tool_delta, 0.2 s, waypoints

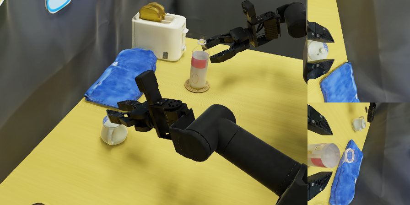R 187 566 968, -91 35 -20, -21 0 98, 82. L -112 586 677, -71 37 60, 64 0 77, 40. Camera 711, 0 64 77, 100 0 0

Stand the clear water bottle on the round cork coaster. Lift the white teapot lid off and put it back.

R509499465500499500501 L528499478500501500522
